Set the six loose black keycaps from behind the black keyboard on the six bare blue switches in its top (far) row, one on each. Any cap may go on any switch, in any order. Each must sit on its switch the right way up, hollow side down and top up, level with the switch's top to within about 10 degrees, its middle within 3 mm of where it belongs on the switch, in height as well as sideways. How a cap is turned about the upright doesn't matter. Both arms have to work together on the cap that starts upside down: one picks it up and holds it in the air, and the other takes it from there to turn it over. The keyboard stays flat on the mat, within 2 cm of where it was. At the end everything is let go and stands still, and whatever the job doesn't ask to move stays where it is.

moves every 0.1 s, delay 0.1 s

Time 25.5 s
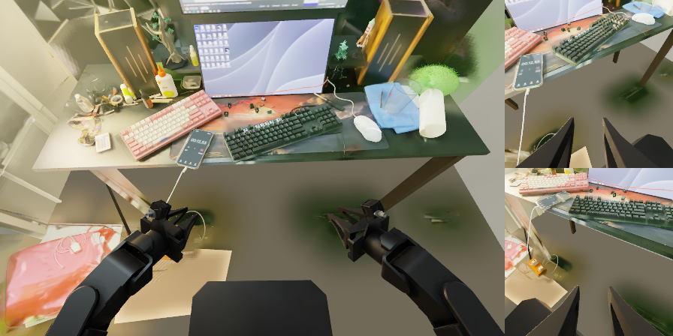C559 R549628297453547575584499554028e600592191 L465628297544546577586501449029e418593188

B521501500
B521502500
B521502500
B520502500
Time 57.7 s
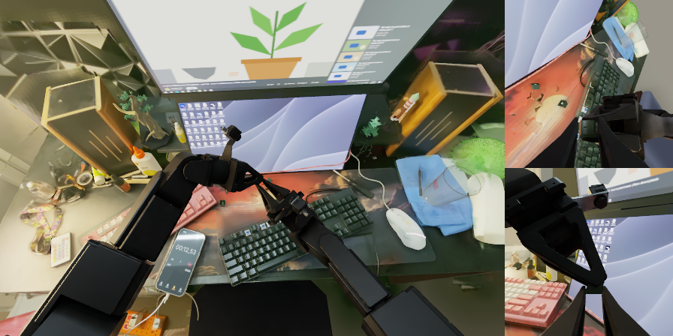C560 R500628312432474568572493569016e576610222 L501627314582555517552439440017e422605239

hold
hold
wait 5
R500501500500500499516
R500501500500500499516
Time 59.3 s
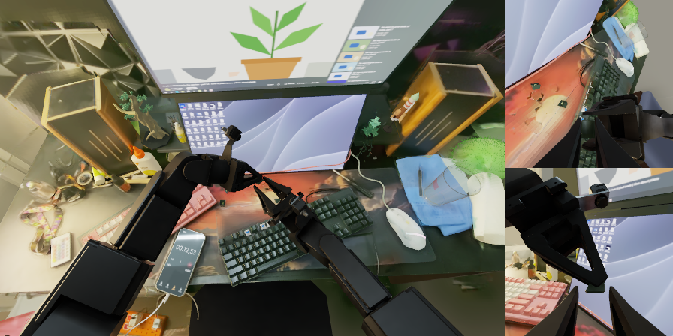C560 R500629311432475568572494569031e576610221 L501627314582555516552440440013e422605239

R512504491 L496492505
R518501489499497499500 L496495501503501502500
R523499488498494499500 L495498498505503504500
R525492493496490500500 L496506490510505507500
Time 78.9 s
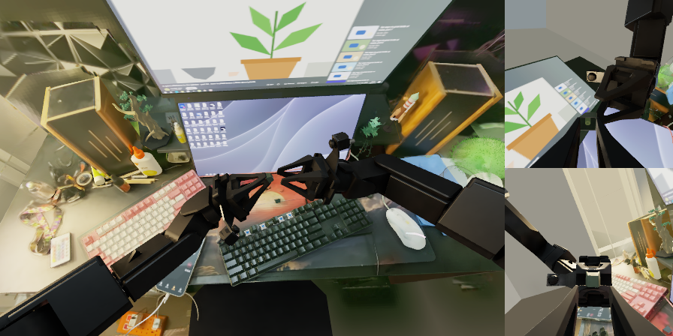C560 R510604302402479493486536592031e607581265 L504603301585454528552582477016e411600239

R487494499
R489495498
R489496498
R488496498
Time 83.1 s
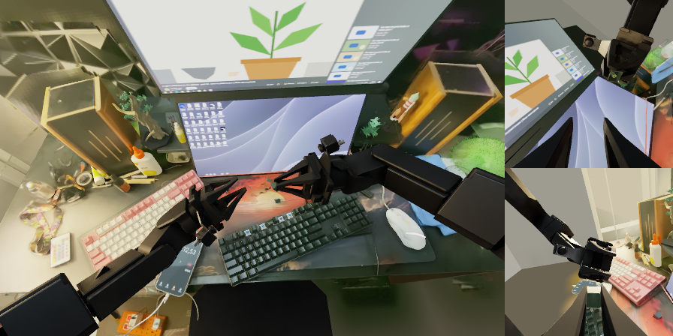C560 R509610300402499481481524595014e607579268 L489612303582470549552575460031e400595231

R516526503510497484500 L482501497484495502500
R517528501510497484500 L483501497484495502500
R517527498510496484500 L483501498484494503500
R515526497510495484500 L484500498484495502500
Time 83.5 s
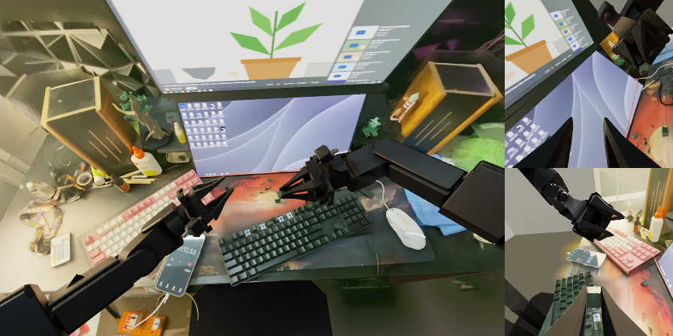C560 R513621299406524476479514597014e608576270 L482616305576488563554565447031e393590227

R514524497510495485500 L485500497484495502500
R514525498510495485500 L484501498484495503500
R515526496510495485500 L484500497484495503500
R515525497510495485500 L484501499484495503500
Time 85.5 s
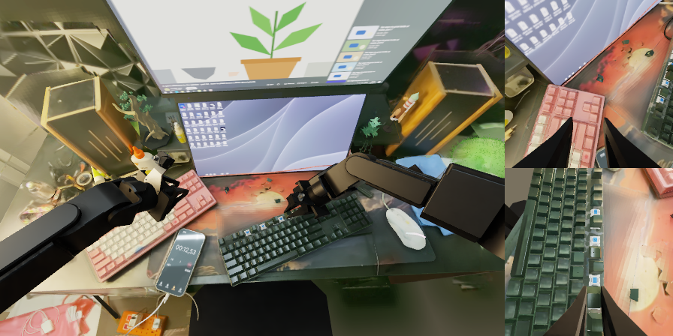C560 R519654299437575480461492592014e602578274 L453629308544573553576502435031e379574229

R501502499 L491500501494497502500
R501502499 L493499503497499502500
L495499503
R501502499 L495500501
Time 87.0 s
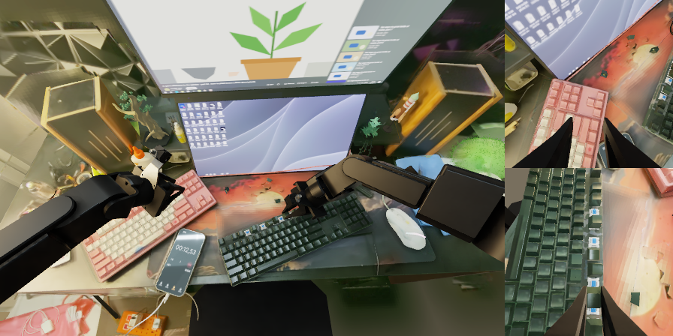C560 R518655299437575480461492592014e600579274 L450628309541577549577500436031e379573230

R495505498
R495505499
R496504499
R498506498
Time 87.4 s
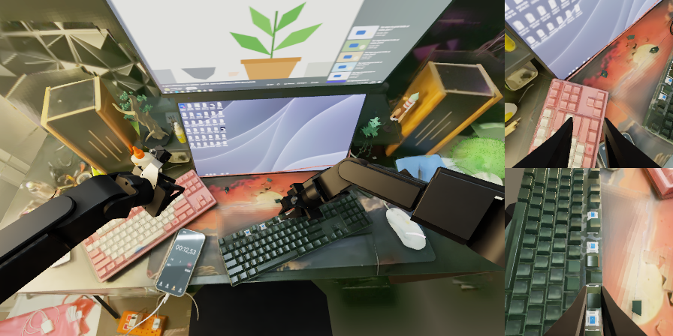C560 R516657298437575481462492592014e599581274 L450628309541577549577500436031e379573230

R498508498
R499506498
R500503498
hold
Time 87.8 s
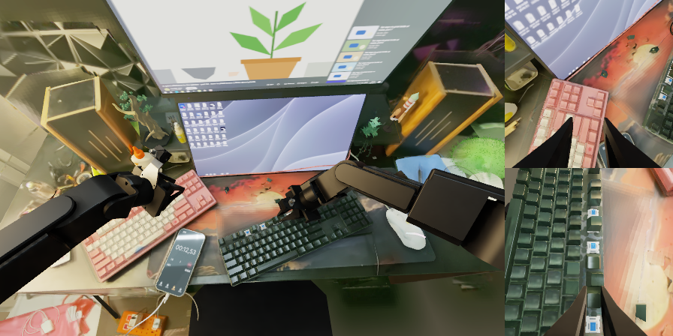C560 R515659298437576481462492592014e597582274 L450628309541577549577500436031e379573230

hold
R500500500500500500505
R500500500501500500505
hold
hold
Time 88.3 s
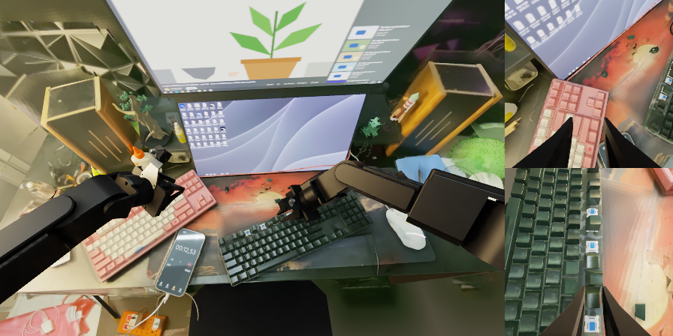C560 R515659298437576481462491592017e597582274 L450628309541577549577500436031e379573230

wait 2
R501499500
R501498500
R501496500
R500494500
R500491501
R501490502
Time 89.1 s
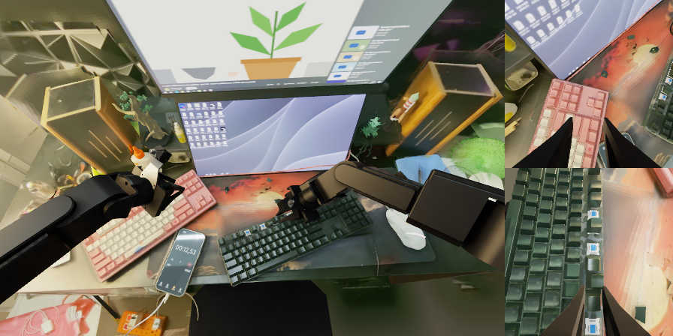C560 R514658298438576481462491592017e598582274 L450628309541577549577500436031e379573230

R504487503
R505485505
R505483506503497499500
R504482507506494497500
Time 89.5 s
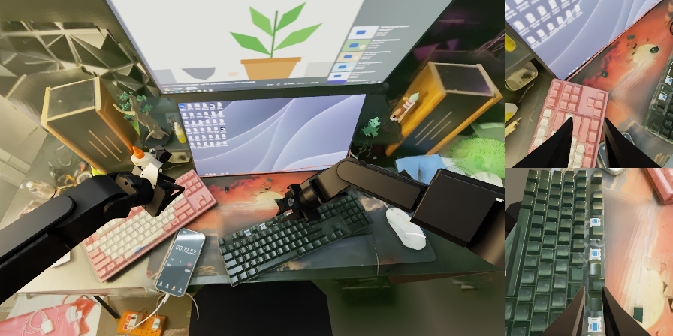C560 R514655296438576480460492592017e599581274 L450628309541577549577500436031e379573230

R503486511509490495512
R503488517512486495512
R501490518513485494507
R498490513512485494500
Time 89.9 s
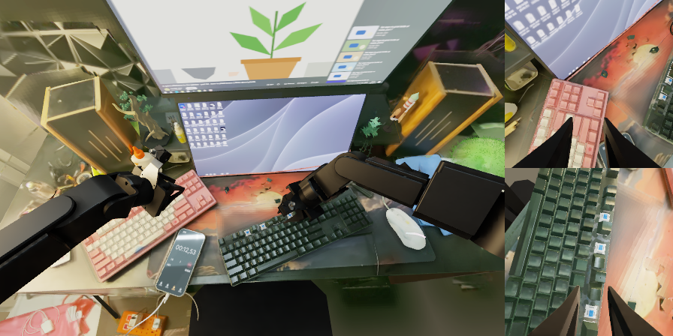C560 R517653298448583480447487583028e598578277 L450628309541577549577500436031e379573230

R494490510511484495500
R491490511511483495500
R492490513512484495500
R493490513512484495500
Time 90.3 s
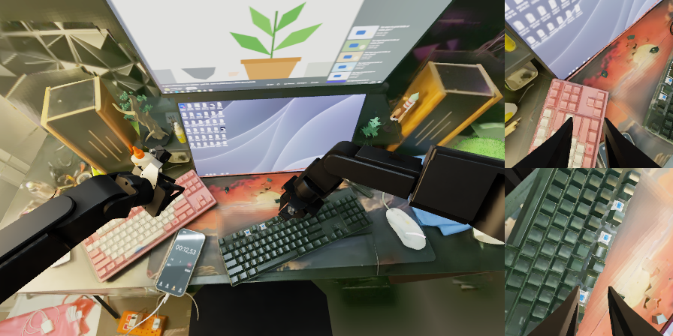C560 R517653300460590482429482568028e595573284 L450628309541577549577500436031e379573230

R494490511511484495500
R493491511511484494500
R492490511512483495500
R492490510511483495500
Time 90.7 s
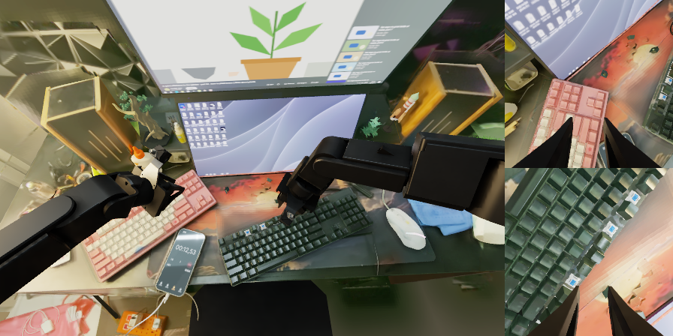C560 R518653303472595489414481548028e591569290 L450628309541577549577500436031e379573230

R494491510511484494500
R493491512512484494500
R493491511511483495500
R494491511511483495500
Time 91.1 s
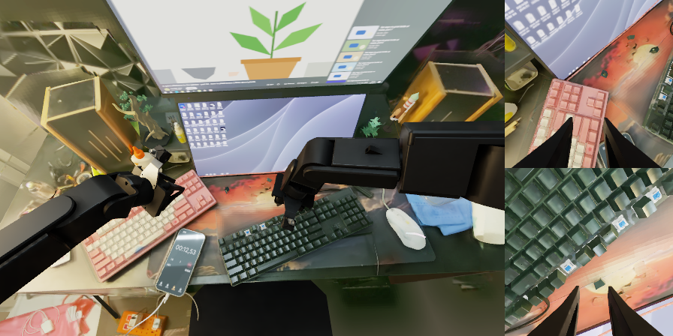C560 R517652305483599498404484525028e585564295 L450628309541577549577500436031e379573230

R496490511511484494500
R494491510511484494500
R493491511511483494500
R494491511511483494500
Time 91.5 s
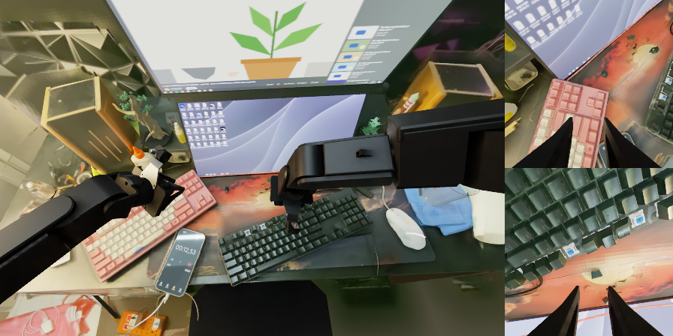C560 R517651308492599509400491501028e579560300 L450628309541577549577500436031e379573230

R495495511510486495500
R495499510509488496500
R496505509505493497500
R496506510503497499500
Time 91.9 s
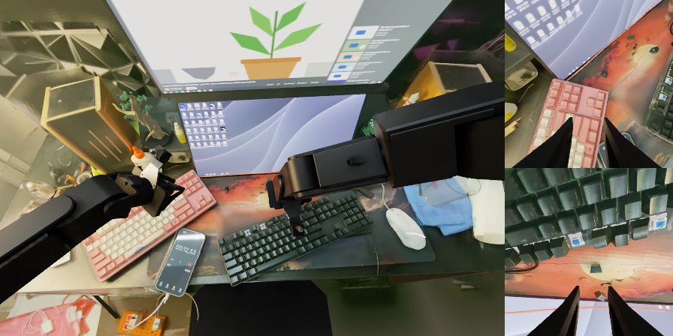C560 R517653309496598518401499483028e573557303 L450628309541577549577500436031e379573230

R498506514503499499500
R501507511
R499506509e497505498
R498502508e499505498
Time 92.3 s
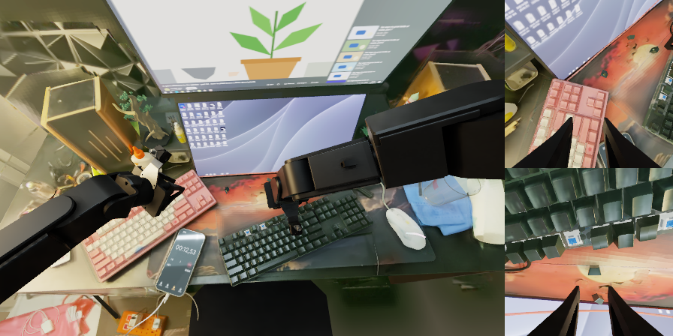C560 R516655312496598521402501480028e571558303 L450628309541577549577500436031e379573230

R498505503
R497505503
R497505506
R496504505
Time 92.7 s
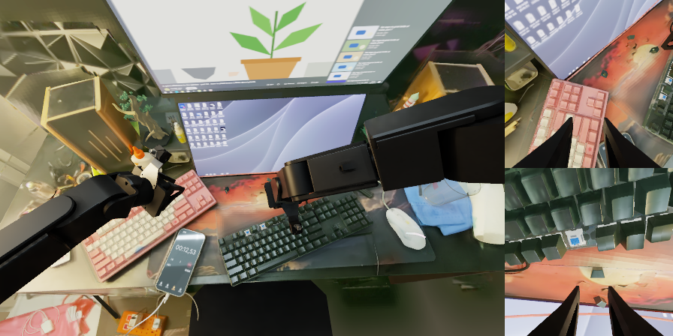C560 R517657312497598521402501480028e571559303 L450628309541577549577500436031e379573230

R496502503
R497500503
R497499503
R497499503
R497499503
R497500502
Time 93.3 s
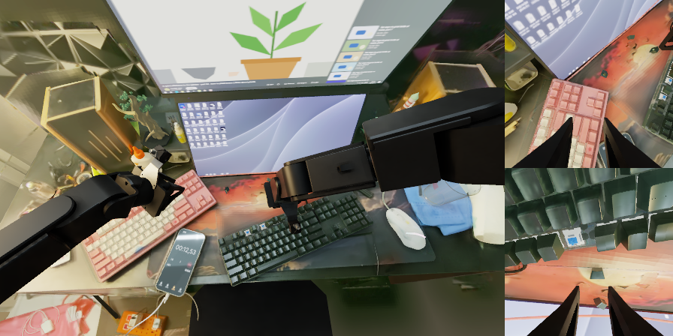C560 R516658313497598521402501481028e570560302 L450628309541577549577500436031e379573230

R498500502
hold
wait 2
R499502500501499500509
R498505499501499500509
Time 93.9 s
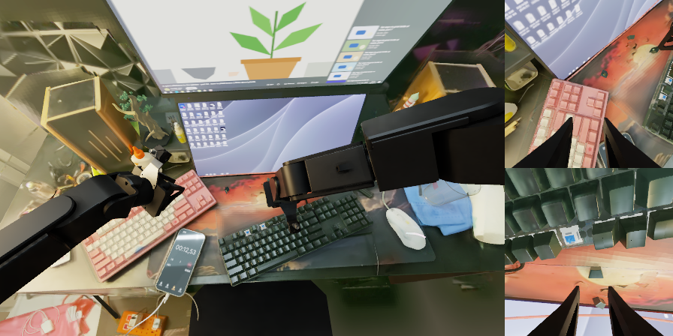C560 R516658313497598522402501480030e569560302 L450628309541577549577500436031e379573230

R499508496500499500505
R499510496500498500500
R501509498
R503510499
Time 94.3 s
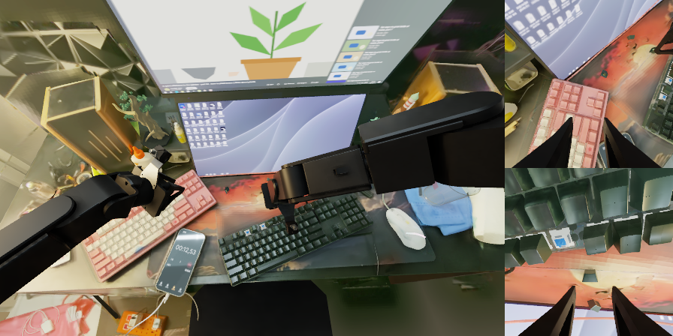C560 R514660313495597522402500479036e569561302 L450628309541577549577500436031e379573230

R503511499e501509495
R503510499e502509495
R502509497
R501507502
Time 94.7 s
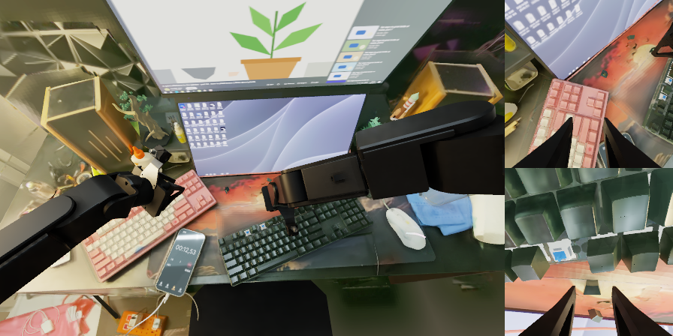C560 R515664313496597523403501478036e568564301 L450628309541577549577500436031e379573230

R500505503
R500504500
R499502498
hold
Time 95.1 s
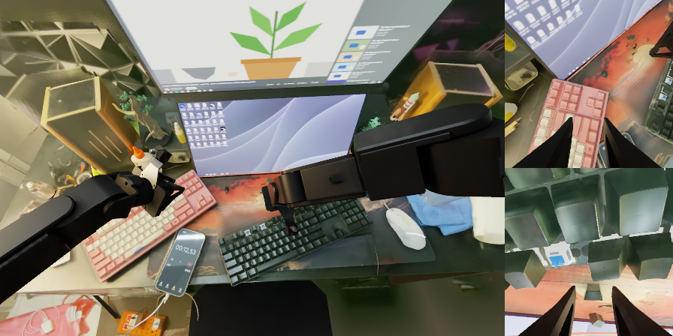C560 R515665314496597523402501478036e568565300 L450628309541577549577500436031e379573230

hold
R500501499500500500477
R500501499500500500477
R500501499500500500487
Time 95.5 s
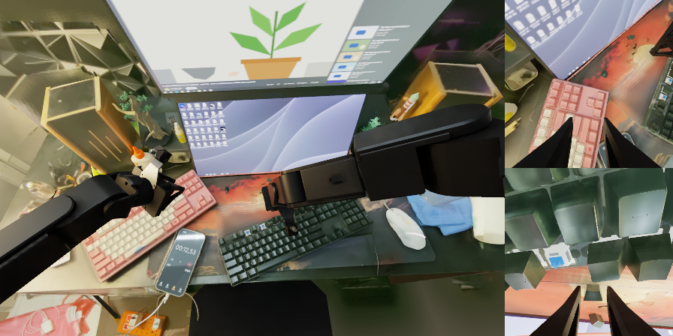C560 R515665314496597523402501478021e568565300 L450628309541577549577500436031e379573230

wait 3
R500495499
R500489499
R498483500498503503500
R496477503497505505500
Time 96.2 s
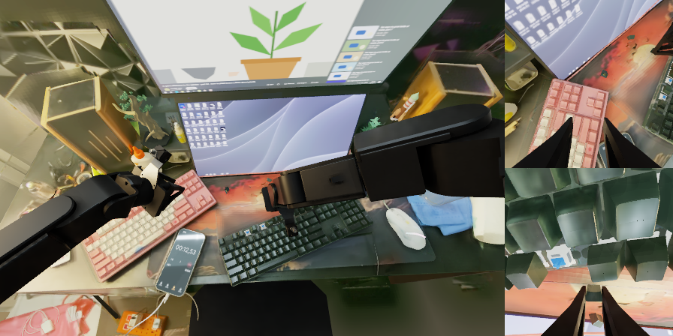C560 R514664313496597522402501478016e568565300 L450628309541577549577500436031e379573230

R499483506496510507500
R502489511495514509500
R502494512494516510500
R502499510493516509500
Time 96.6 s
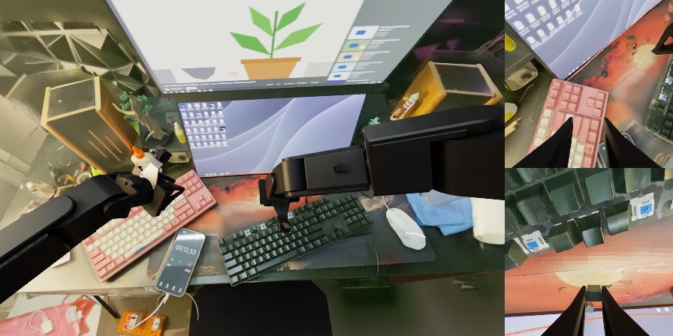C560 R509658313487598516401488491016e572565299 L450628309541577549577500436031e379573230

R504503507492517508500
R504502508493517509500
R505501510494517509500
R506502509493517508500
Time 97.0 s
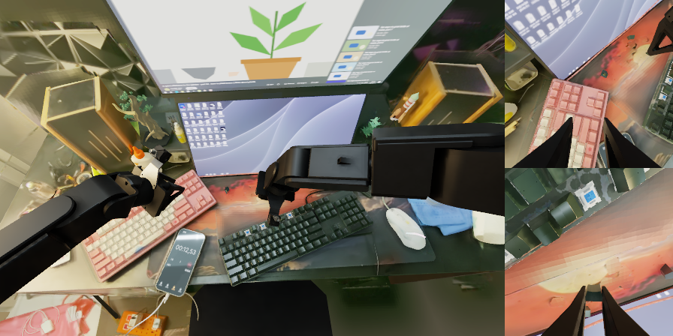C560 R505658314475596508404474514016e576569296 L450628309541577549577500436031e379573230

R505502510493517508500
R504501510493517509500
R505502510493517509500
R507503509493517508500
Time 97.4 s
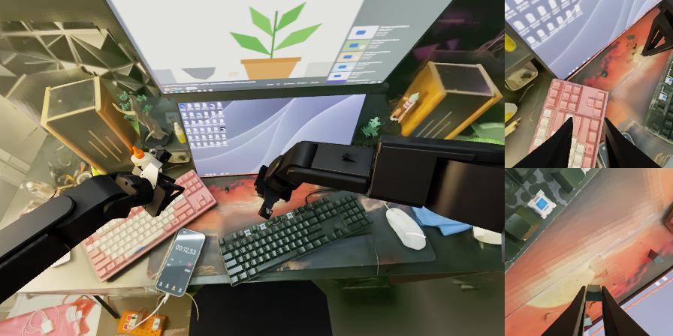C560 R502658315462592504414464537016e579573292 L450628309541577549577500436031e379573230

R506503509493517508500
R505502509493517508500
R506502510492517508500
R504502510492516509500
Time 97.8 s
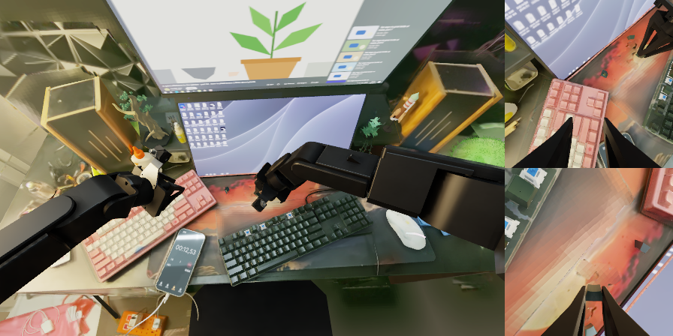C560 R499658317450587503430458558016e581579287 L450628309541577549577500436031e379573230

R504502510493516508500
R502501508493516508500
R499501507493516509500
R499501508493516509500
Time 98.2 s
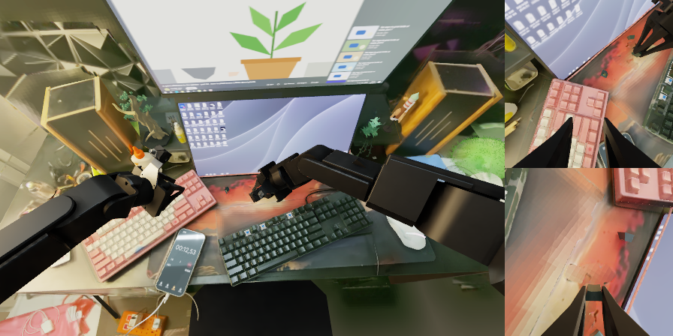C560 R498658319440580505451458576016e582583282 L450628309541577549577500436031e379573230

R497501507493516509500
R494500507493515510500
R492499506492515511500
R494500507492515510500
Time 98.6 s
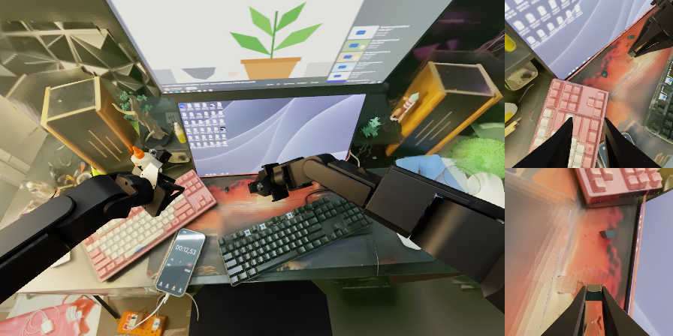C560 R495659321431572511475462589016e582588276 L450628309541577549577500436031e379573230

R494500507493515510500
R494500506493515510500
R494500505493515510500
R494500505492515510500
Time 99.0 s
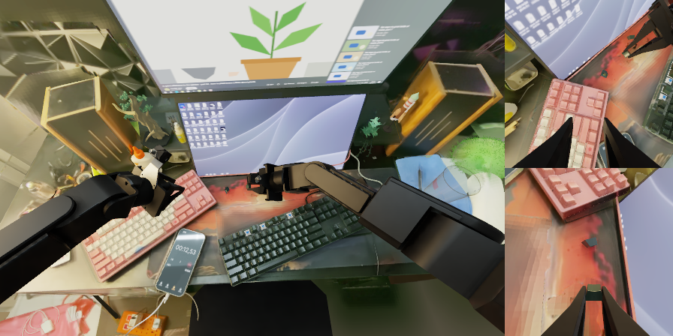C560 R492658323424562519499470595016e580593270 L450628309541577549577500436031e379573230

R493500506492515510500
R493500507493515509500
R493500506493515510500
R494499505493515510500
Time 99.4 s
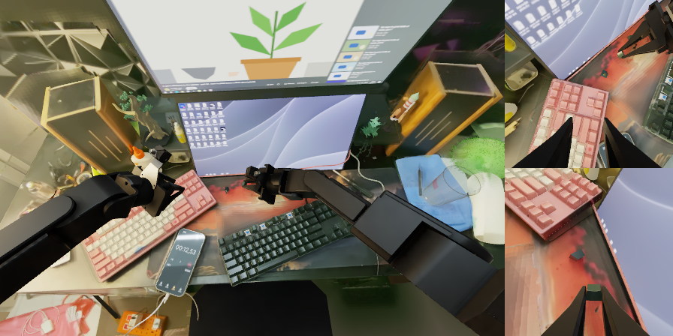C560 R489658325421554530523482596016e577598264 L450628309541577549577500436031e379573230

R494500505492514510500
R494500505493514510500
R496504506495511507500
R497508503496507505500
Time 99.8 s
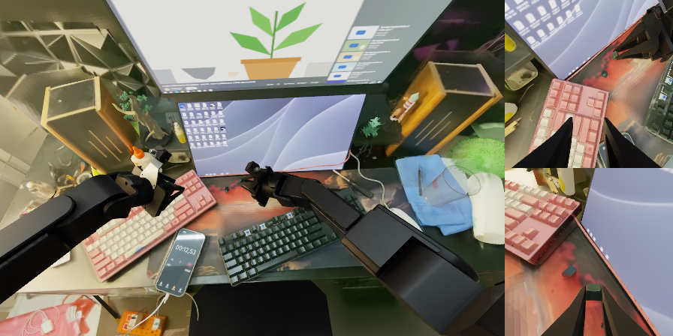C560 R486658327421547540543496590016e573602259 L450628309541577549577500436031e379573230

R500510503497504502500
R501508503
R502506504
R501505505
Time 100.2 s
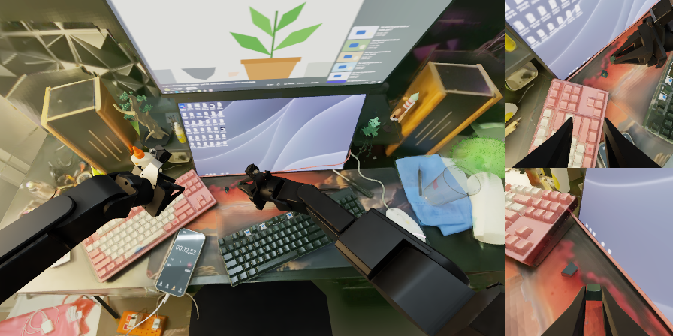C560 R485662326422546542547501588016e570604258 L450628309541577549577500436031e379573230

R500504505
R500504505
R501502505
R502502504
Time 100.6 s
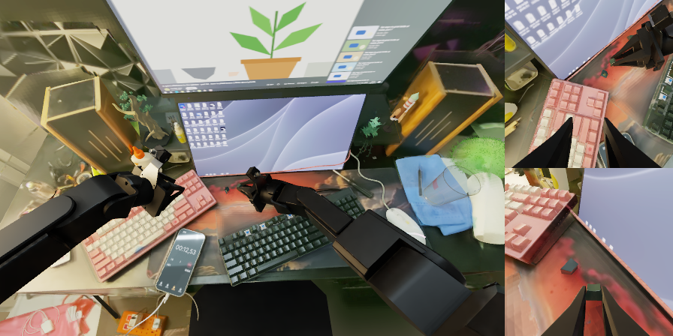C560 R485664326421544543549502587016e569604258 L450628309541577549577500436031e379573230

R503502504
R503502504
R503502504
R503502504
R503502503
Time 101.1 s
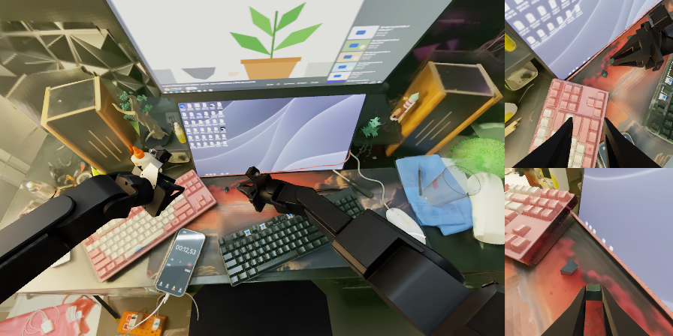C560 R485664326421544542548502588016e569604258 L450628309541577549577500436031e379573230

R503502502
R503502502
R503502501
R503502501
R502502501
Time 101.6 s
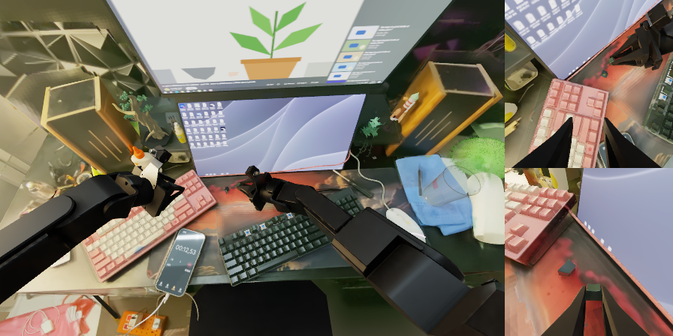C560 R485664327421545542548501588016e568603259 L450628309541577549577500436031e379573230

R502502500
R502502500
R502501500
R502501500500500500514
R501501500500500500514
R498498500501500501509
R500497502
